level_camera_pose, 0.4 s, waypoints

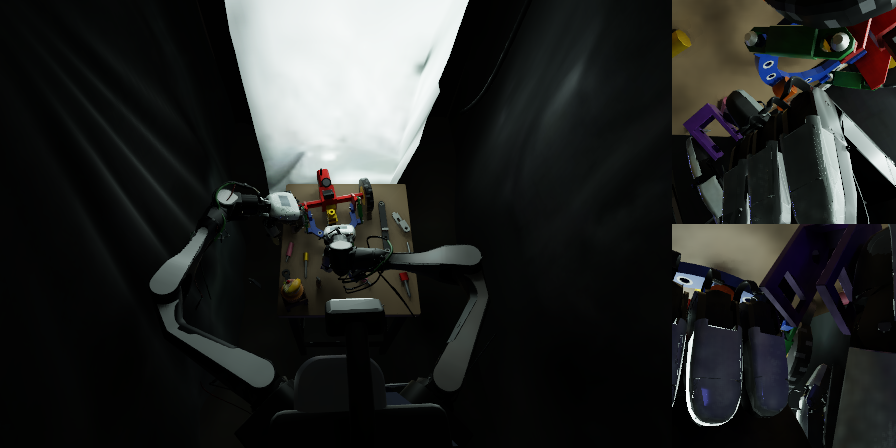R -8 1096 485, -65 76 -6, -23 -27 -93, 36, tips 49 101 62, 50 40 68, 27 74 -2, 39 71 -18, 48 69 -36. L -134 1062 558, 32 82 -48, 84 -1 54, 45, tips 32 -114 65, 36 -37 73, 25 -74 9, 40 -72 -4, 57 -69 -15. Camera 1163, 1 87 49, 100 -1 0
R498774371435576494477473407036t500500500i500500500m500500500r500500500l500500500 L467766389532582452584499554045t500500500i500500500m500500500r500500500l500500500

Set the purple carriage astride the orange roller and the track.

R506768372413549503465443426000 L482760386556578472565480573043
